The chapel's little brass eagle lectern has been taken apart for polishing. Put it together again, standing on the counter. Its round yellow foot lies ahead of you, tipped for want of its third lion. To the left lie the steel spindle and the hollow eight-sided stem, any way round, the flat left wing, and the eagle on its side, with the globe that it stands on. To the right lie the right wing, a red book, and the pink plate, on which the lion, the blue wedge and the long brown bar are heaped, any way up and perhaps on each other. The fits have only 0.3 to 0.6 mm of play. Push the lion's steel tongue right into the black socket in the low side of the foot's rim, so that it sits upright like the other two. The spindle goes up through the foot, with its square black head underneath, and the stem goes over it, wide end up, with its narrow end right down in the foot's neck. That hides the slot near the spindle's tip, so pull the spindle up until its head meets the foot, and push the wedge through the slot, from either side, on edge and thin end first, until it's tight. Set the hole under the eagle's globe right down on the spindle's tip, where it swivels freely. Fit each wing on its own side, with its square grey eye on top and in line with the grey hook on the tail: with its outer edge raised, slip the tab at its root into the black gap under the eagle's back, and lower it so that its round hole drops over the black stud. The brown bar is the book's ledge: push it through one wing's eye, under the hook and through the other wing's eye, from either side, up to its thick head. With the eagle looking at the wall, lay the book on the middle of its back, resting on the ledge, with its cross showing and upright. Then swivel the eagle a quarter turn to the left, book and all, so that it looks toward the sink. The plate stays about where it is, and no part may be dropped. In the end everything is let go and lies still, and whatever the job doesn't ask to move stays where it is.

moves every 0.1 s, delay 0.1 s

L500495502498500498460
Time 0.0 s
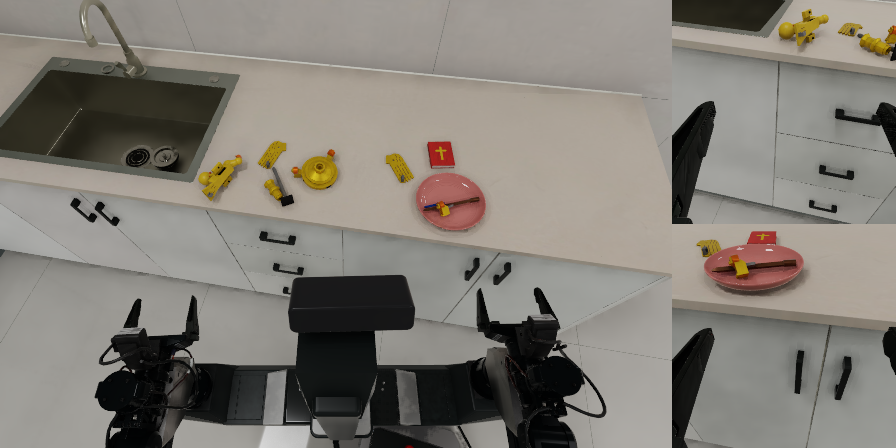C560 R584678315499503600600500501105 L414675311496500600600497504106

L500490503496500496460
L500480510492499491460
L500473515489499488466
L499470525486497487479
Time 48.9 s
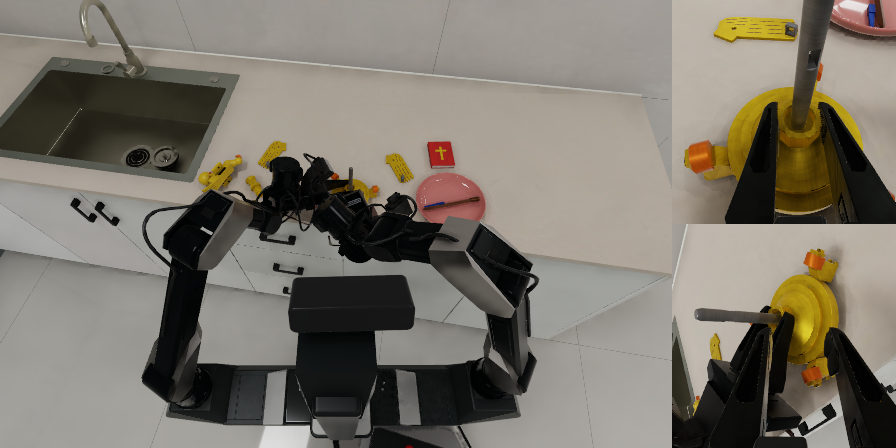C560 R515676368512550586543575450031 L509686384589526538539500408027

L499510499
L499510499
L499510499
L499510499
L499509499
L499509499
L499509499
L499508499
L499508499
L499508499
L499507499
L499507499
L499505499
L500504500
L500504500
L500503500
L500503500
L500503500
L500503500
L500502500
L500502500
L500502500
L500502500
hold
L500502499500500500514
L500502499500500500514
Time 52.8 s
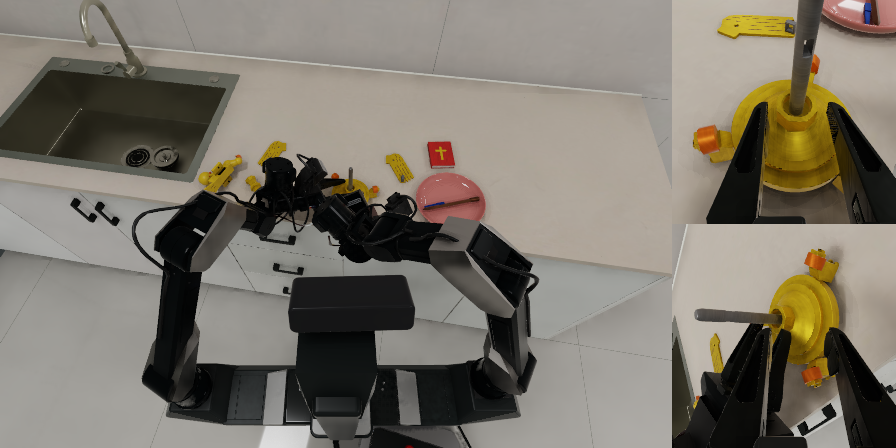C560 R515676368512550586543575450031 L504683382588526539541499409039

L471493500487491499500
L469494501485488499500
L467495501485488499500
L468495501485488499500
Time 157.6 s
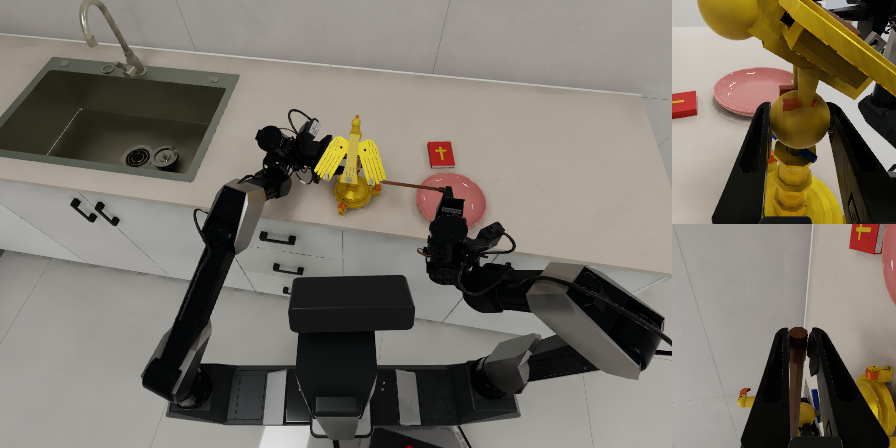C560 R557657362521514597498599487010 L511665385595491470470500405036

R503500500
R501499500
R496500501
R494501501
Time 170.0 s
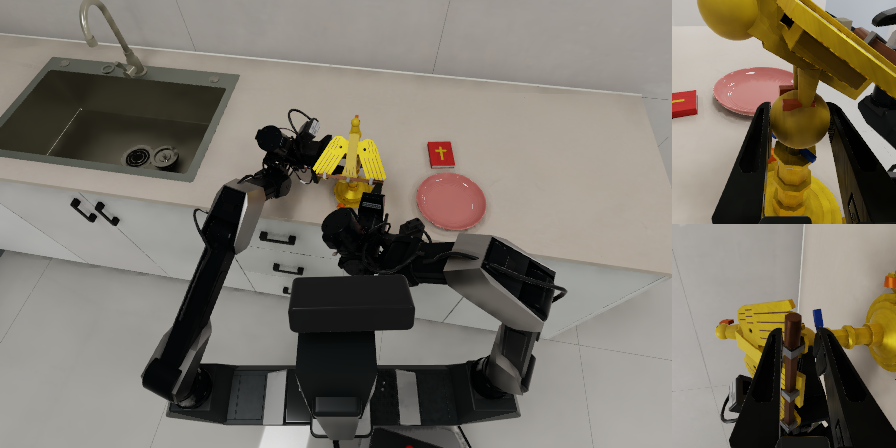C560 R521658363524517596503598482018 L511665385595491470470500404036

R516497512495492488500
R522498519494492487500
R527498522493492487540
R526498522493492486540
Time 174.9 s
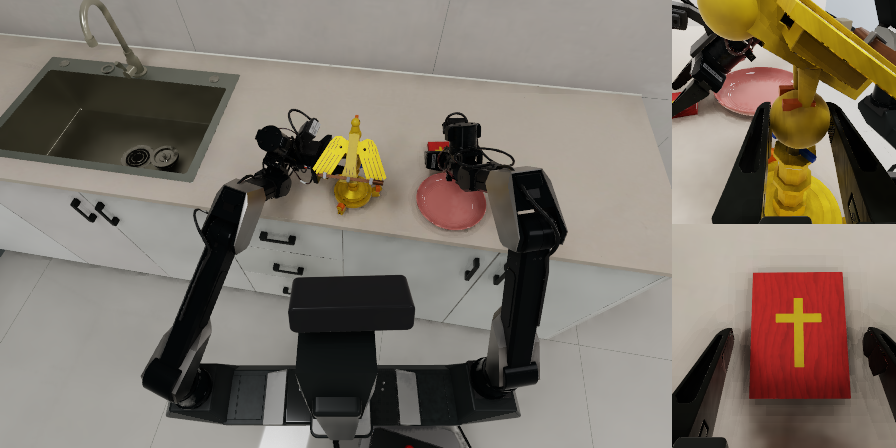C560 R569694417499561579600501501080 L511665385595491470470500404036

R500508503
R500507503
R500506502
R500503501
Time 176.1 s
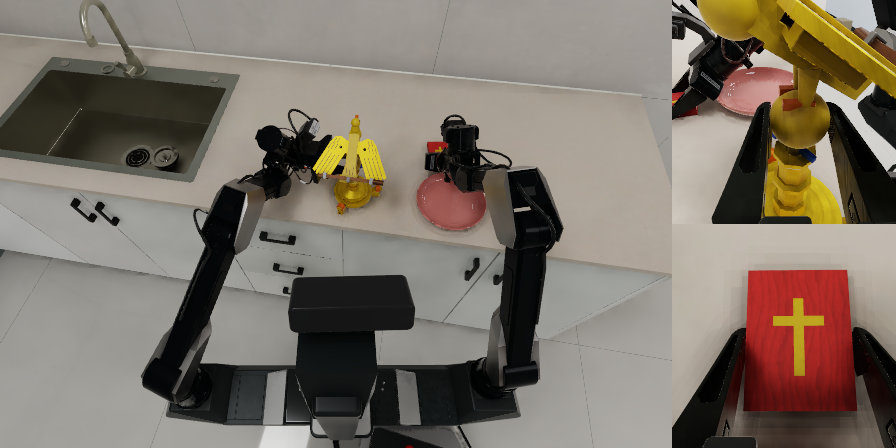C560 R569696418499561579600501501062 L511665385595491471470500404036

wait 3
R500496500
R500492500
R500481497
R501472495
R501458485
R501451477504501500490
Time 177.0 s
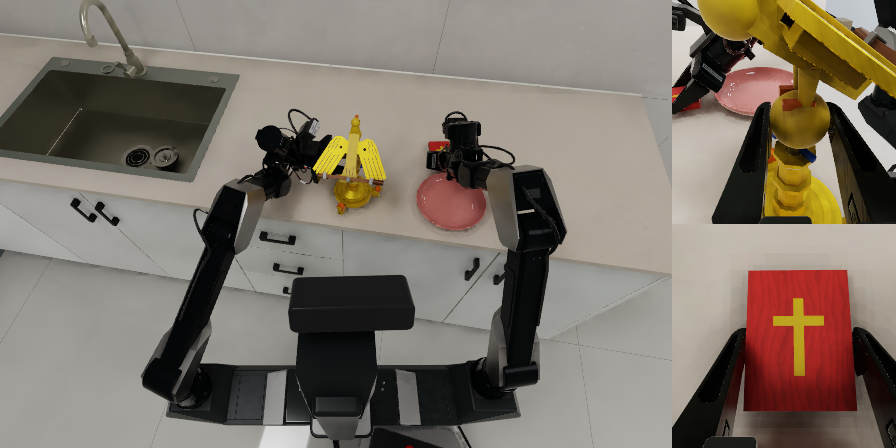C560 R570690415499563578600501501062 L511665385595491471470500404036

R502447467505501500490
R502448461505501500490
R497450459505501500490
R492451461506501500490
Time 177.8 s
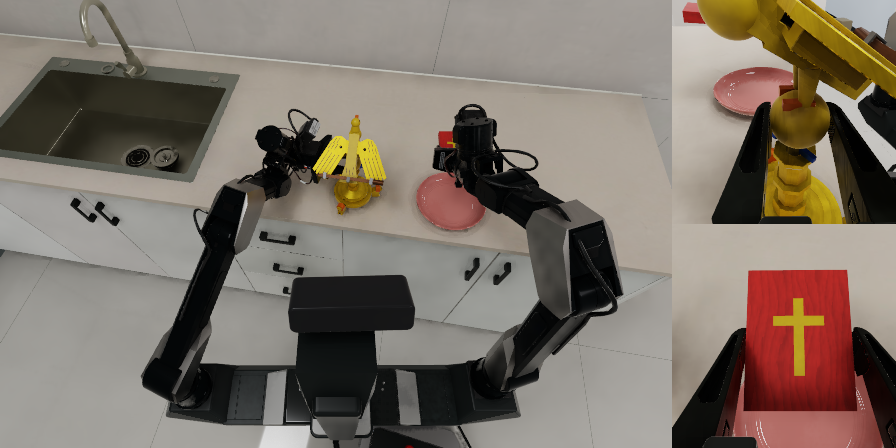C560 R562658390505550586600499494062 L511665385595491471470500404036

R453466471511501499490
R452466471511501499490
R452466472511501500490
R451465473511501500490
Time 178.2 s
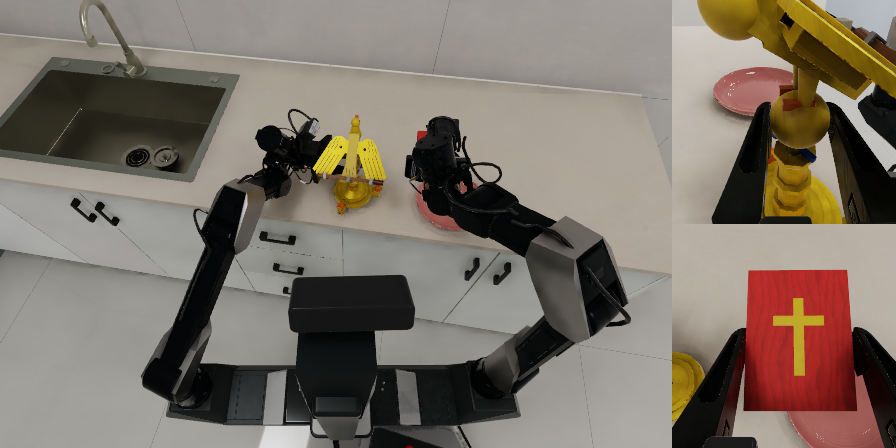C560 R546646379510537592599498490062 L511665385595491471470500404036

R451465473510501500490
R450467473510501499490
R454476480509500499490
R457484486508500500490
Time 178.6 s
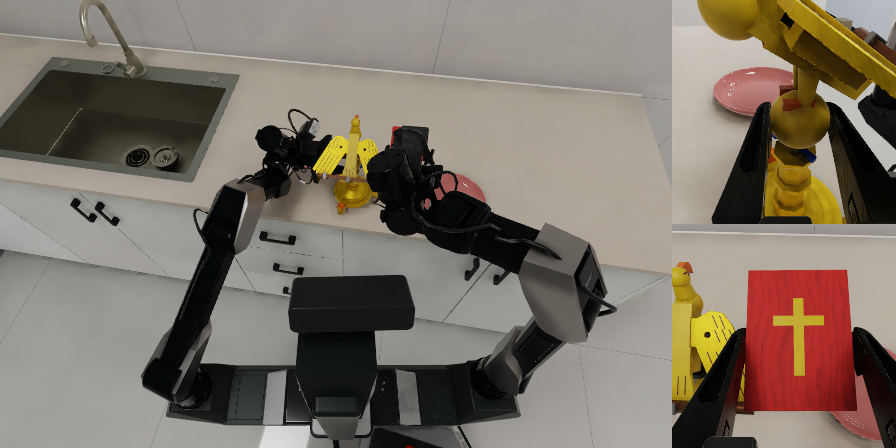C560 R529633369513524596599499487062 L511665385595491471470500404036

R471491492505501500490
R473504503504500499490
R474513513504501499490
R478516515503501500490
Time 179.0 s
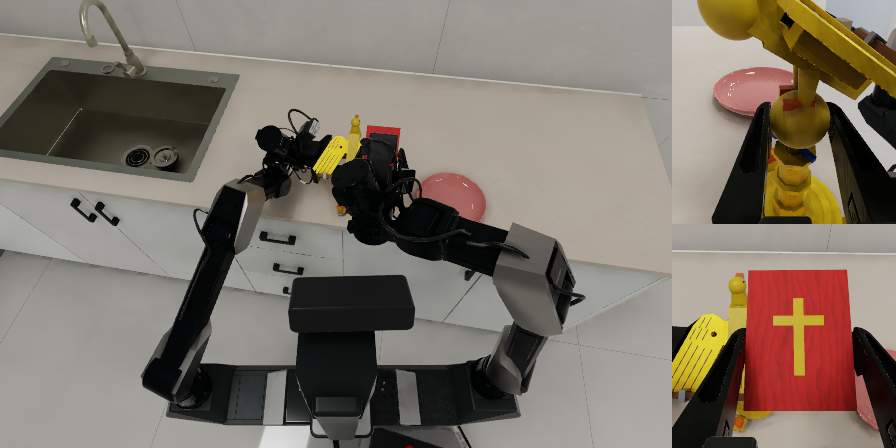C560 R519632369514517598599501485062 L511665385595491471470500404036

R481522517
R484521517501501499490
R487518516
R489517513502501499490
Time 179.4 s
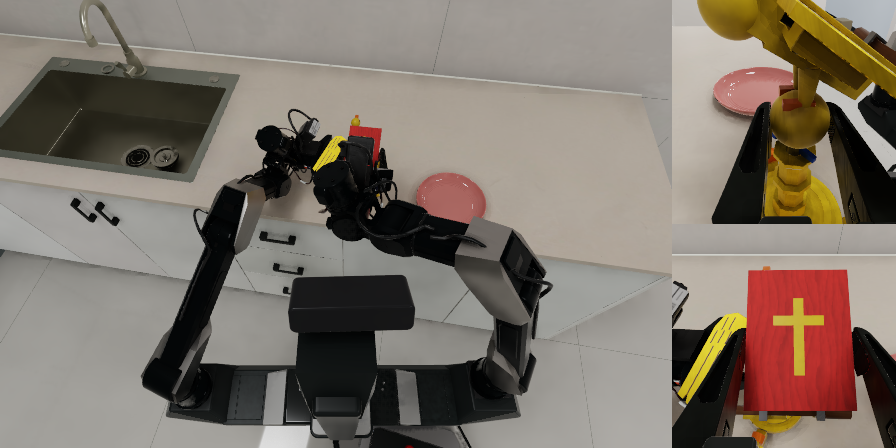C560 R512639375515515598599500484062 L511665385595491471470500404036

R493511508
R496509506
R497508506
R498507506
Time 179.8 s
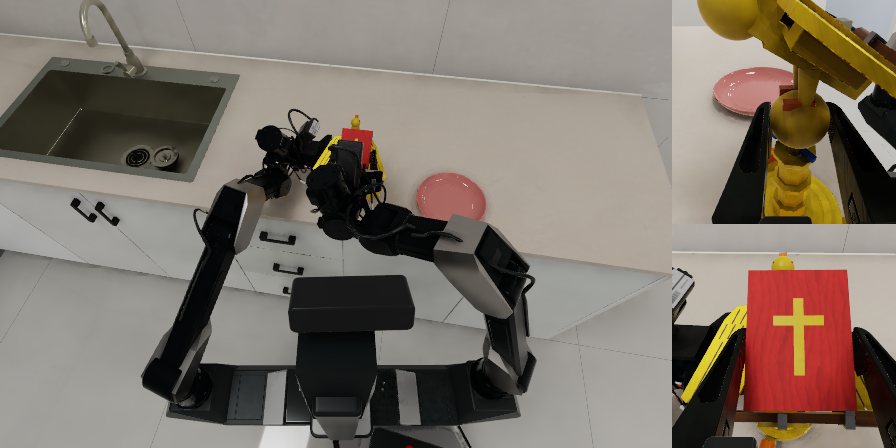C560 R509643377516513598599500484062 L511665385595491471470500404036

R498508506
R498508505
R498506504
R499505504
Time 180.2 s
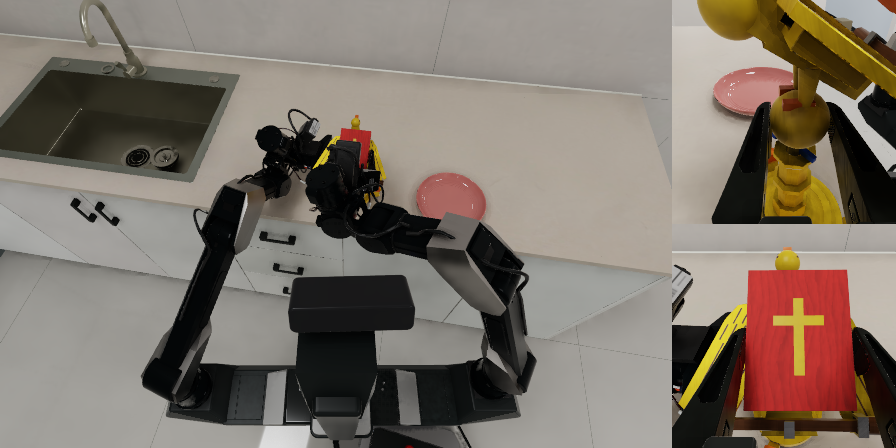C560 R508646379516514598599500484062 L511665385595491471470500404036

R500506504
R501504502
R500502501
hold
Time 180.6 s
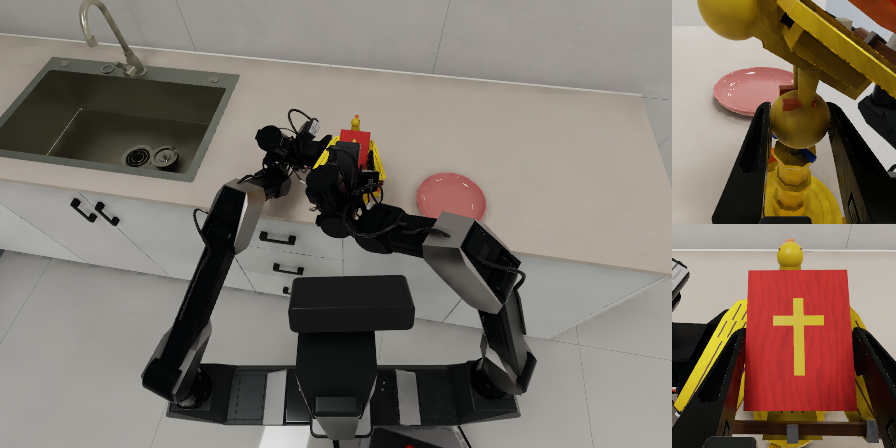C560 R508648380516514598599499484062 L511665385595491471470500404036

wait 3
R500500500
R500501500501500500490
R499504500502501500490
R498507500502501499490
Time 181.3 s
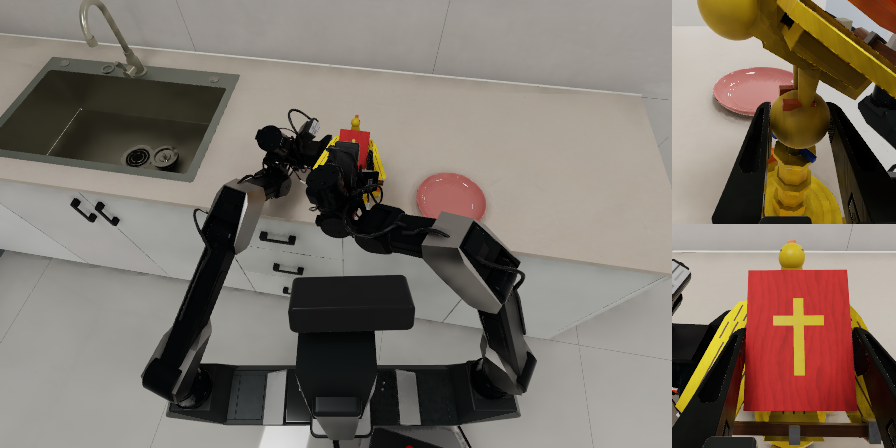C560 R508648381516512598599500484062 L511665385595491471470500404036

R498509499502501499490
R498509499502501499490
R499508498
R498507497
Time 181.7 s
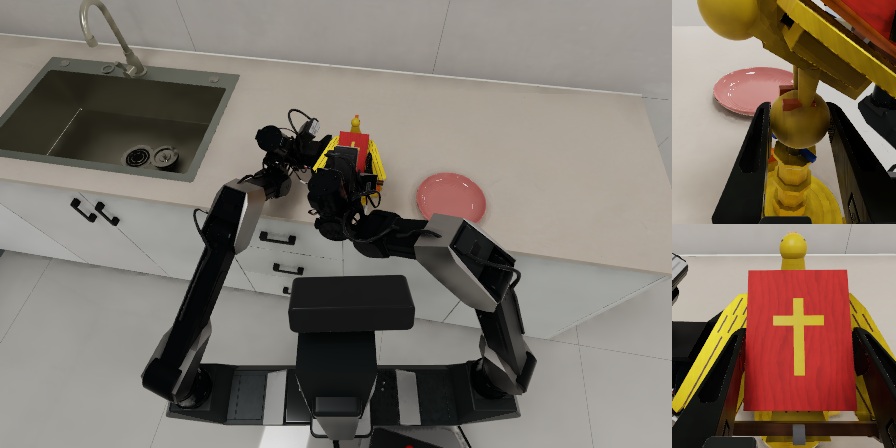C560 R508650381517510598598500483062 L511665385595491471470500404036

R498505496
R499503497
R499502498
R500502499
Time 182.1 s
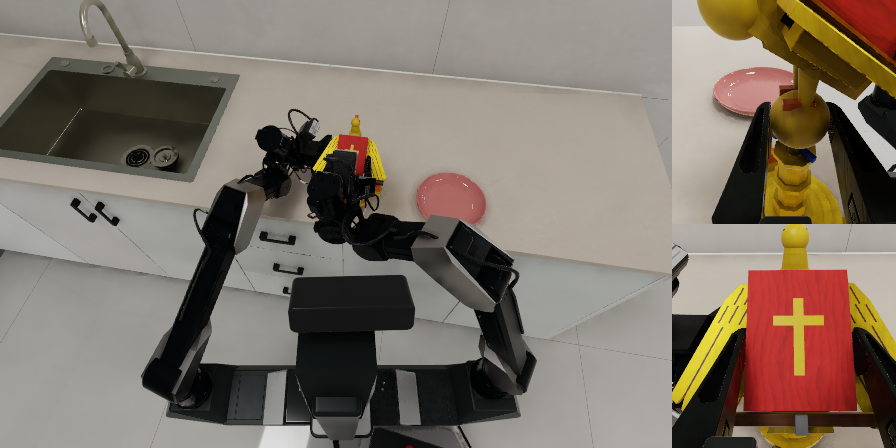C560 R507651380517509598598500483062 L511665385595491471470500404036

R500502498
R500502499
hold
hold
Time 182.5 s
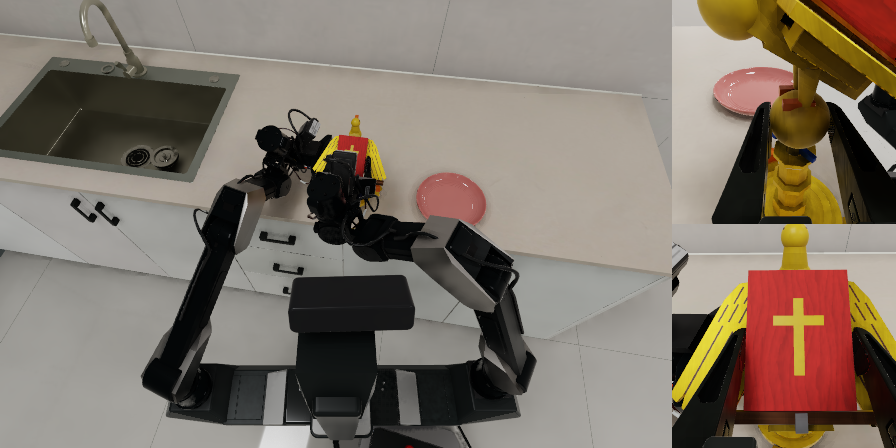C560 R507651380517509598598500483062 L511665385595491471470500404036

hold
R500501500500501499514
R500501500500501499512
R499500500500500500510
hold
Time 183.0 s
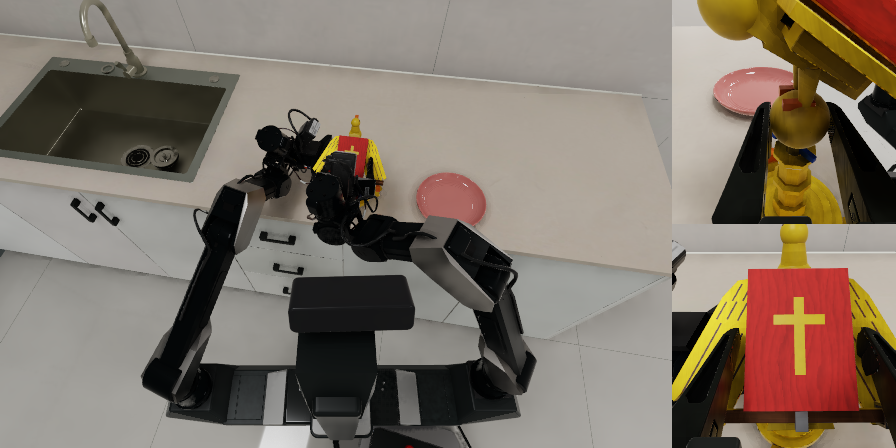C560 R507652380518509598598499482072 L511665385595491471470500404036

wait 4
R499499496
R499499493
R497498486
R497497481
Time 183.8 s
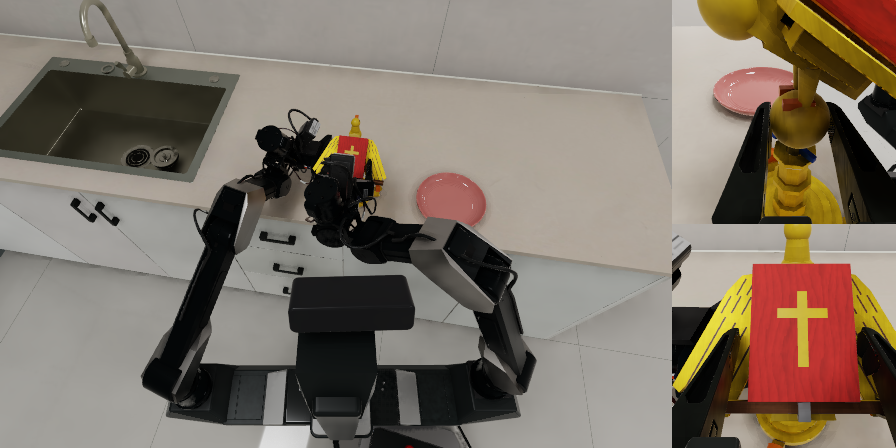C560 R507652378518509598598499482072 L511665385595491471470500404036

R499494475
R503490473
R513480469
R522472466
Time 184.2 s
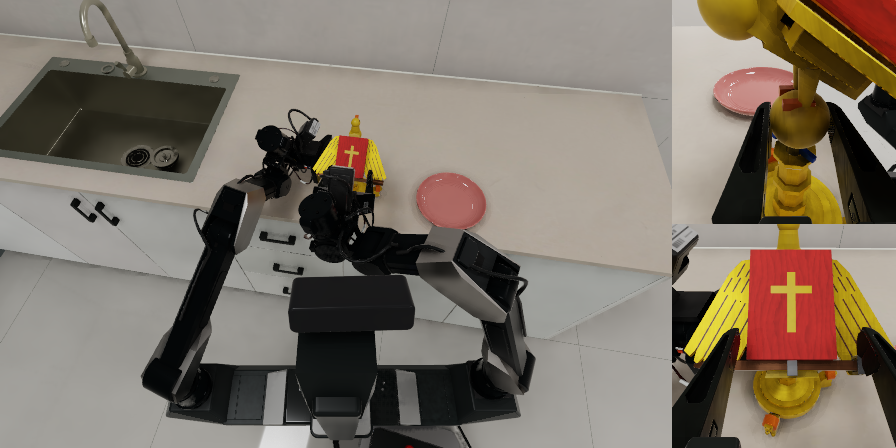C560 R508649368518510598598498482072 L511665385595491471470500404036

R530476469
R533485474
R529494481
R526501486
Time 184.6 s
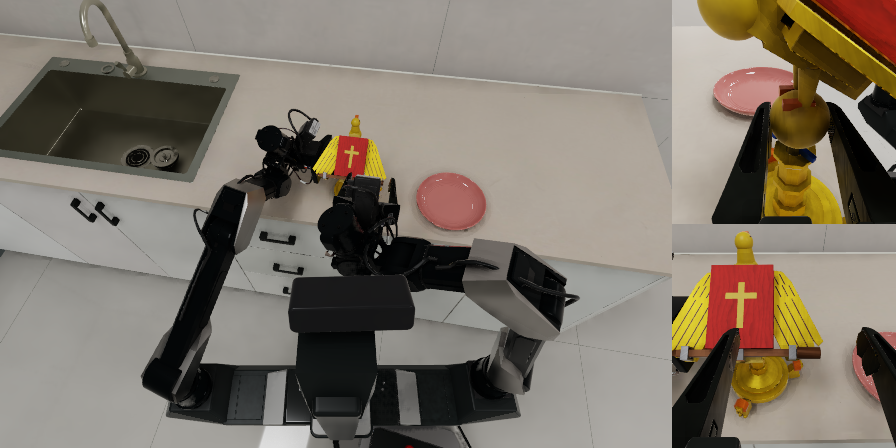C560 R519643358518509598598499482072 L511665385595491471470500404036

R524505490
R522507492
R519505494
R515504496
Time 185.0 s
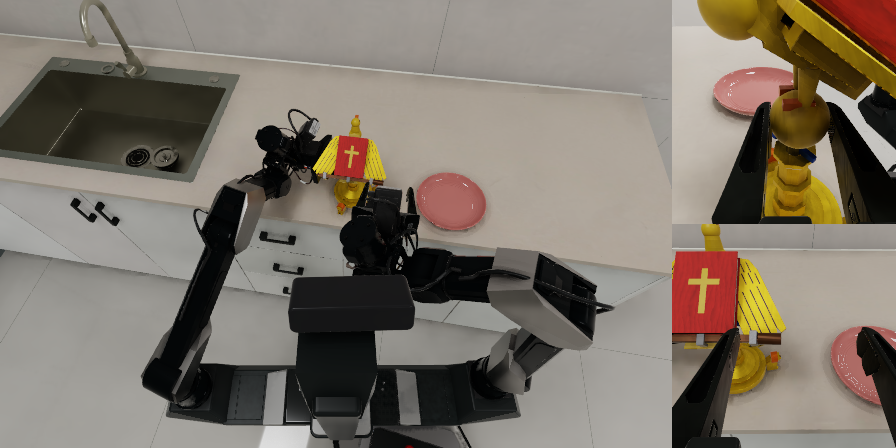C560 R526646355518509598598499482072 L511665385595491471470500404036

R511503497
R509503498
R509503498
R509503499
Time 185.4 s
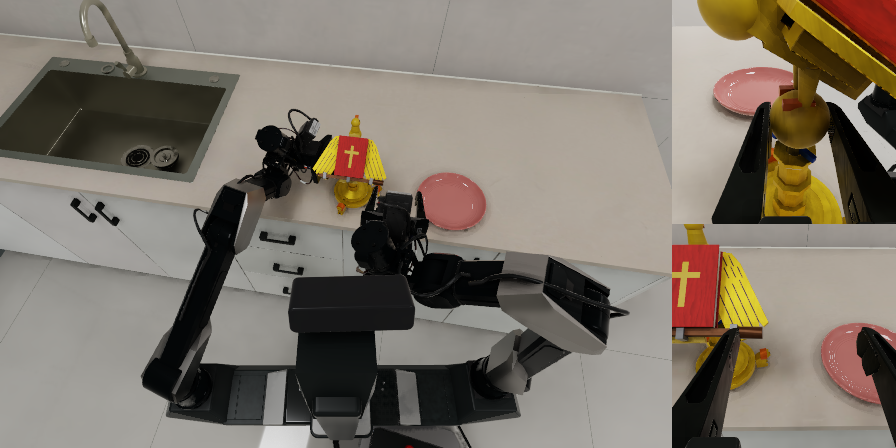C560 R530647354518509598598499482072 L511665385595491471470500404036

R509502499
R509502498
R507502499
R504501500
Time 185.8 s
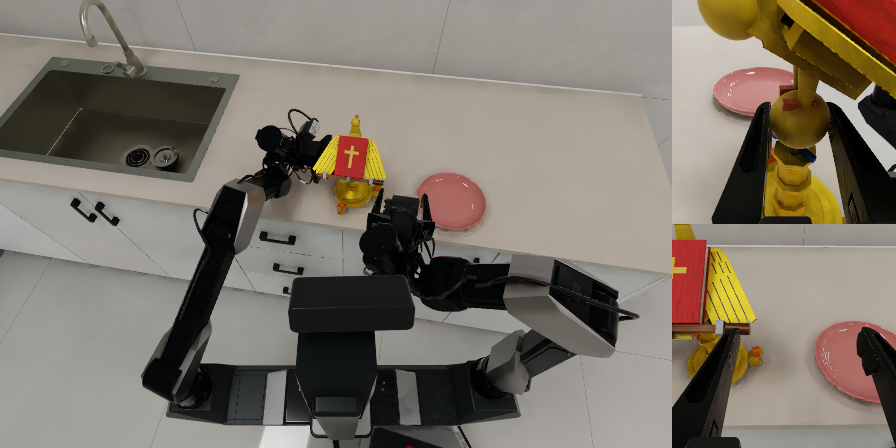C560 R532648353518509598598499482072 L511665385595491471470500404036

hold
hold
hold
L500500500500498500490
L500500500500495500490
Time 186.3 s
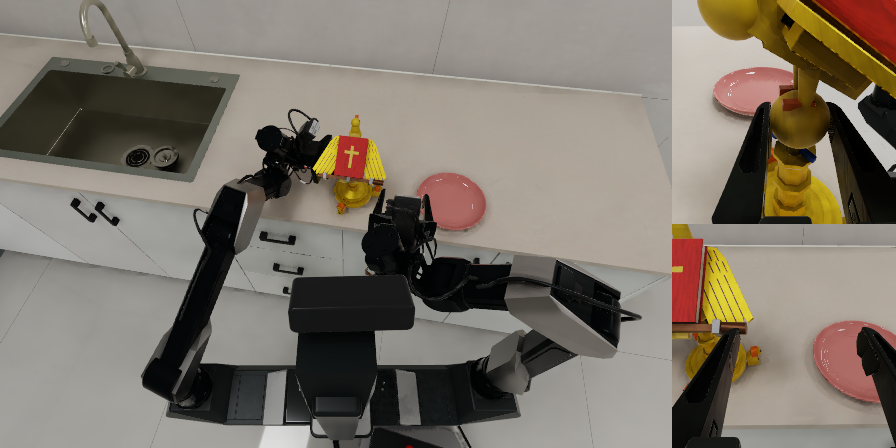C560 R533648353518509598598499482072 L511665385595491471471501404036

L500499500499490500490
L500500500499486500490
L500500500499483501490
L500500500500483501490
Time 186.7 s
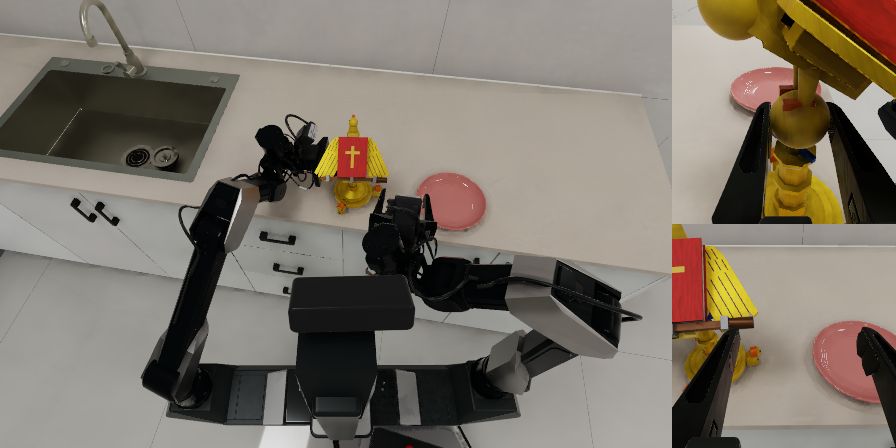C560 R533648353518509598598499482072 L511665386599491488488501401036

L500499500500482500490
L500500500500482500490
L499500500500482500490
L499500500500482500490
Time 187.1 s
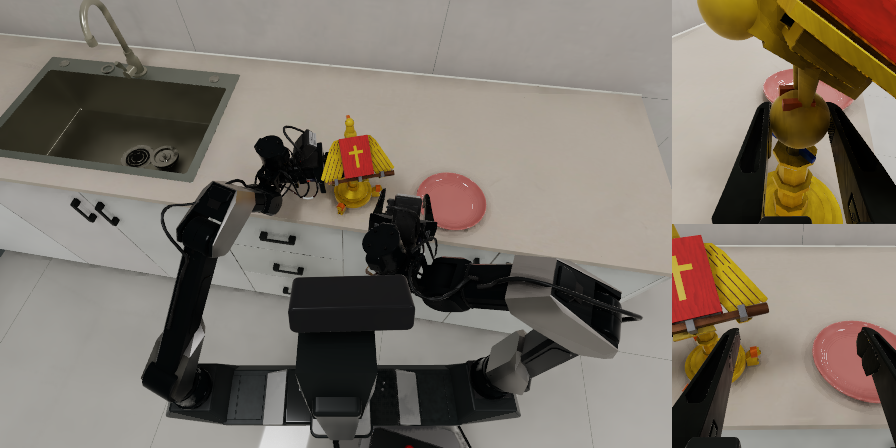C560 R533648353518509598598499482072 L511665387599491513513499401036

L499500500501482501490
L499500500501483501490
L499500500500483501490
L499500500501482500490
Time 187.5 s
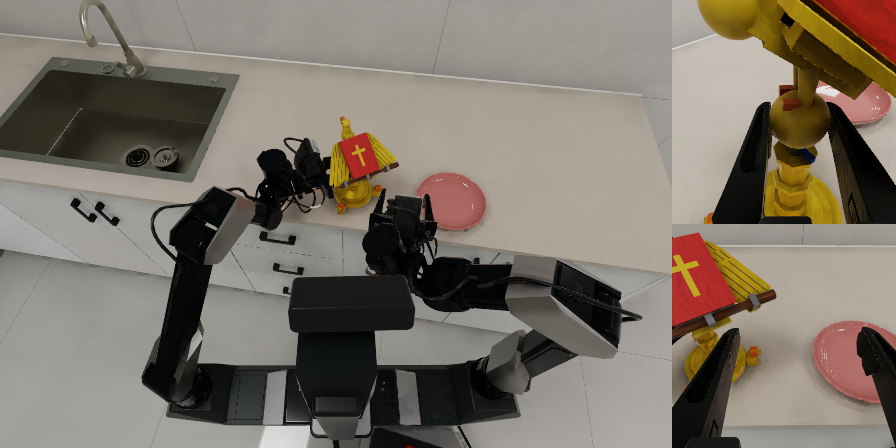C560 R533648353518509598598499482072 L511665387593492536536499407036

L499500500501482500490
L499501500501482501490
L499501500501483501490
L499501499501483501490
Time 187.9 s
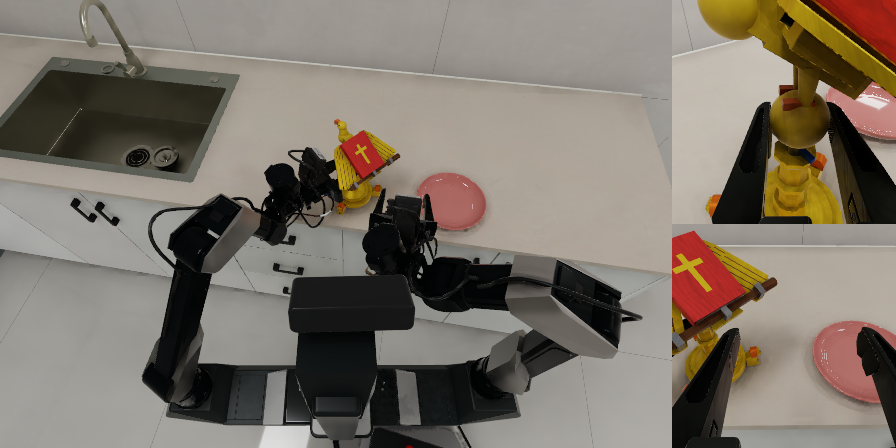C560 R533648353518509598598499482072 L511665388581491559559499419036

L498500500501483501490
L499501500500482501490
L499500500500482501490
L499500500501483501490
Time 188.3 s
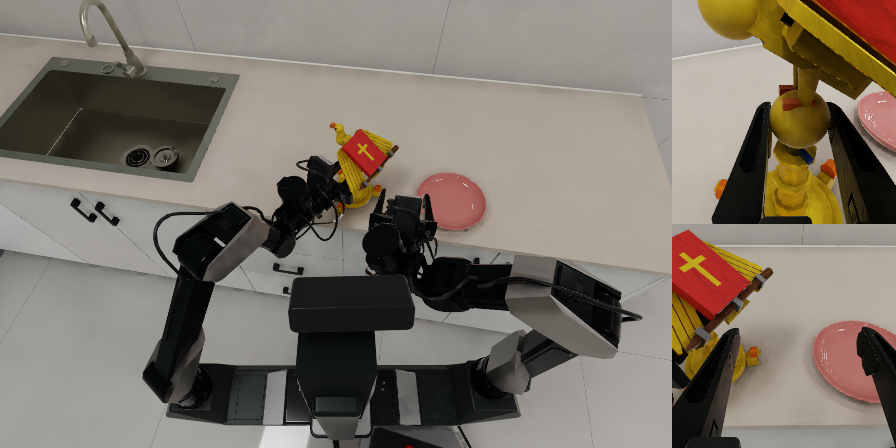C560 R533648353518509598598499482072 L510665388563492577577499437036

L499501500501483501490
L499500500501483501490
L499500500500484501490
L499500501500484501490
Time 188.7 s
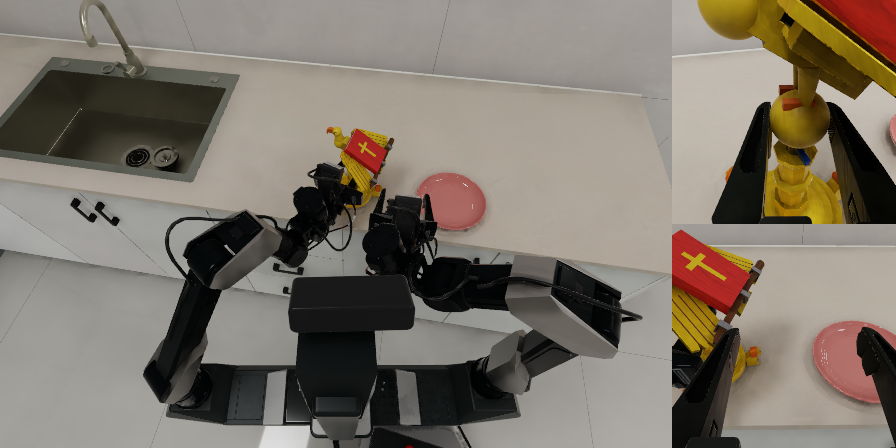C560 R533648353518509598598499482072 L510665389543492590590499457036

L499500500501488501490
L500500500501492501490
L499500501500496501514
L500500500500499502513
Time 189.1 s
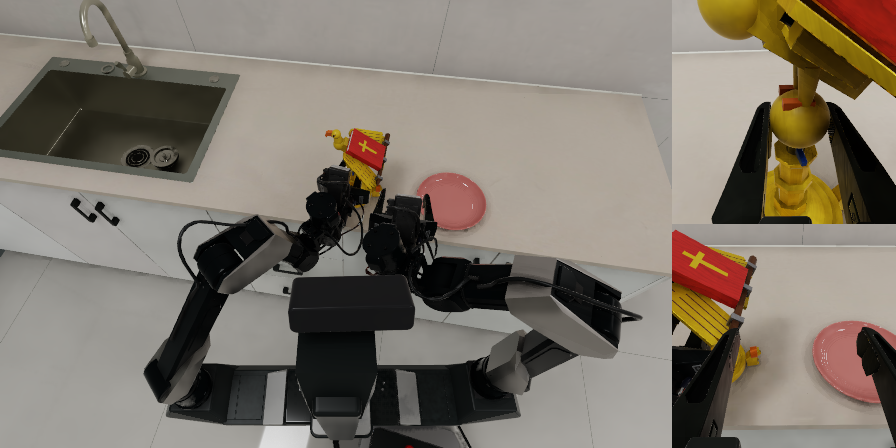C560 R533648353518509598598499482072 L509665389531491595595499469036

L499500500500500502511
L498501501
L498500501
L498500501
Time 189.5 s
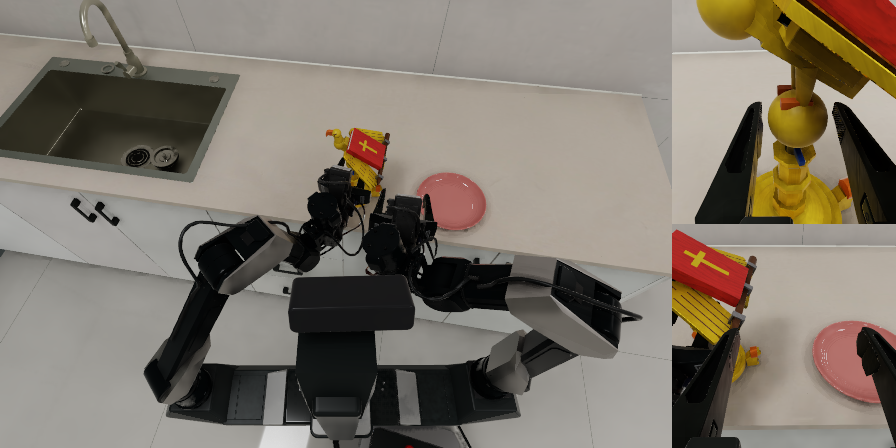C560 R533648353518509598598499482072 L510665389531491595595500468047

hold
hold
L499501498
L498501495
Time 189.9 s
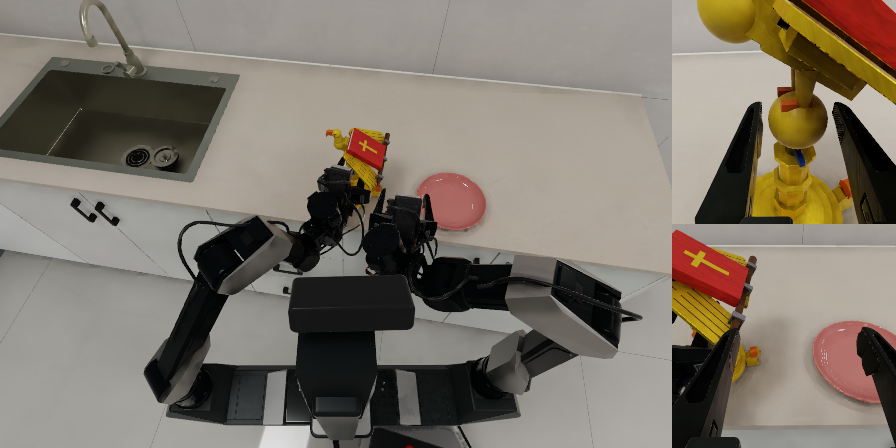C560 R533648353518509598598499482072 L509665388531492595595500469047

L495502489498500500500
L493501483498500500500
L493500480498500501500
L494501481498500501500
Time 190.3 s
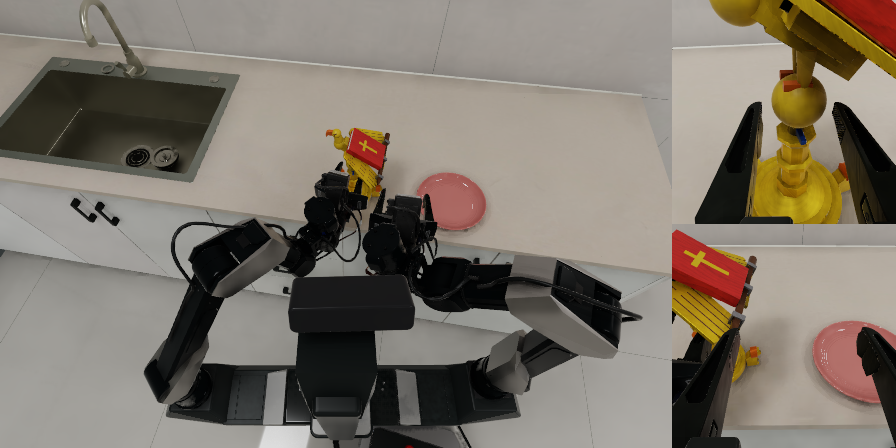C560 R533648353518509598598499482072 L507666383532494595595501468047

L496501486
L496500488498500499500
L496501490
L497500491
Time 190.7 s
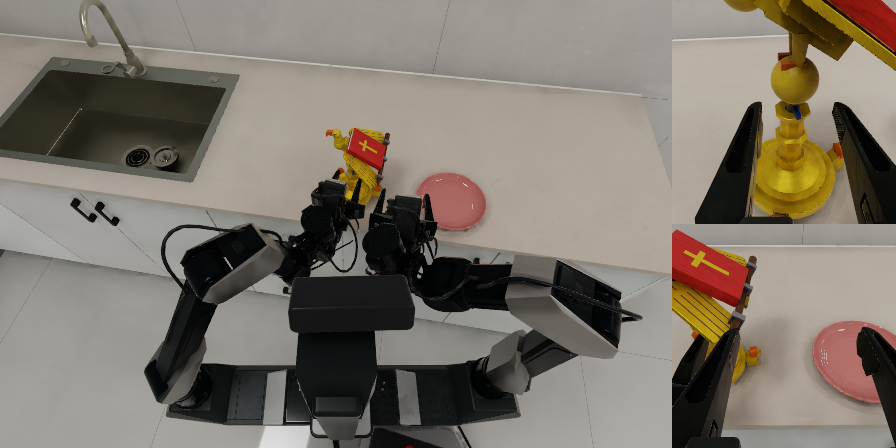C560 R533648353518509598598499482072 L506666379532496595595501468047

L497501492499500500500
L498501493
L497499493
L498500492499499500500
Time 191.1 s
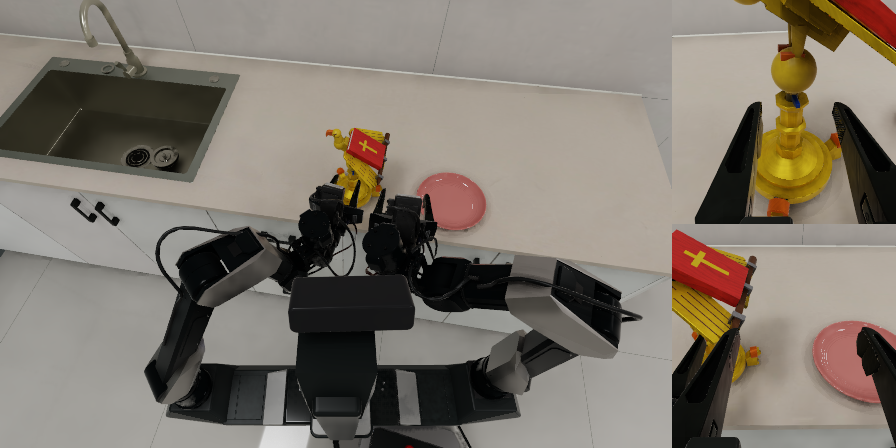C560 R533648353518509598598499482072 L505666376532497595595501468047

L498500495
L500499497
hold
hold
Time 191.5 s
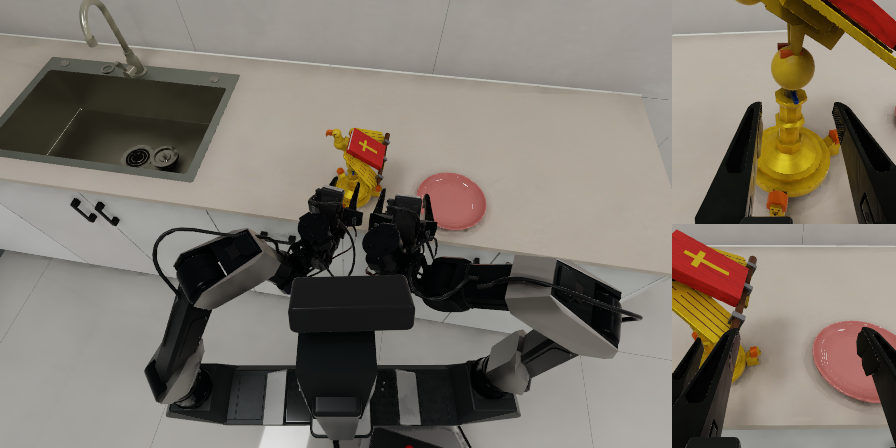C560 R533648353518509598598499482072 L505666375531498595595501469047

hold
hold
hold
hold
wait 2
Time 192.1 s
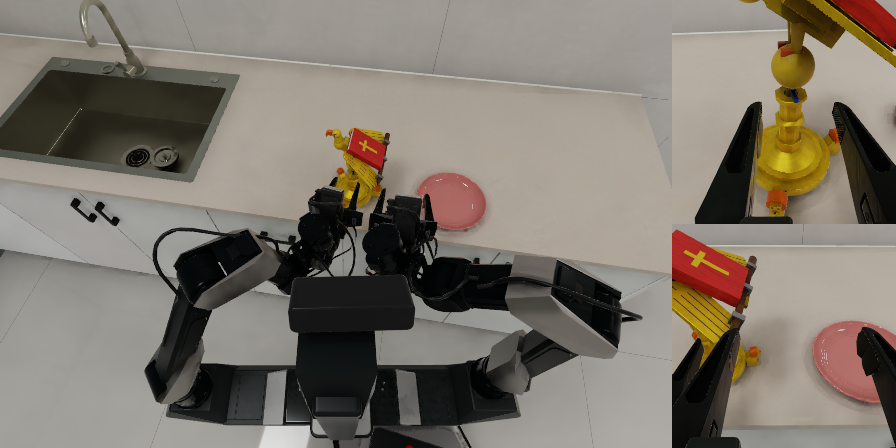C560 R533648353518509598598499482072 L505666375531498595595501469047

hold
hold
hold
hold
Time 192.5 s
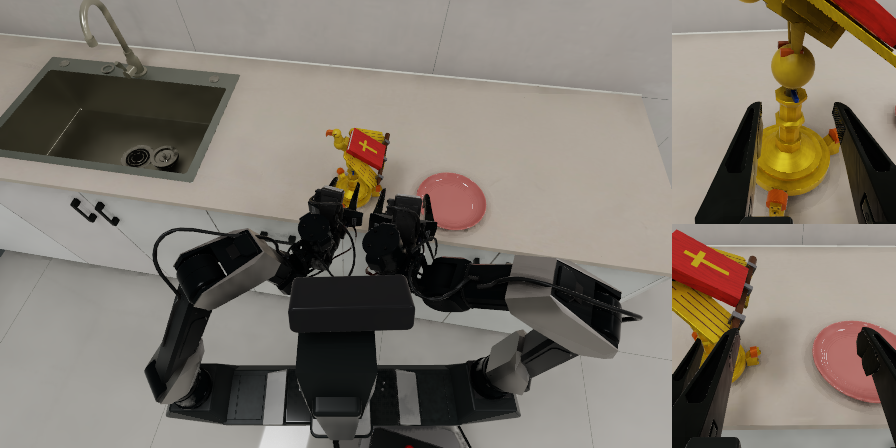C560 R533648353518509598598499482072 L505666375531498595595501469047

hold
hold
hold
hold
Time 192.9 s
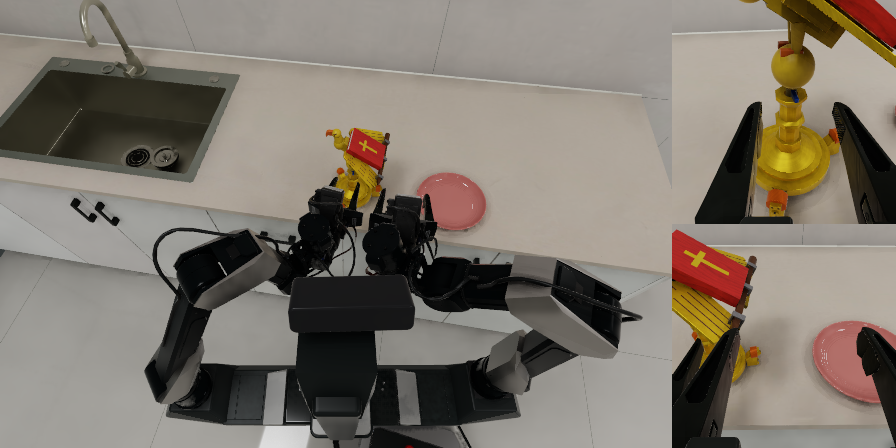C560 R533648353518509598598499482072 L505666375531498595595501469047

done
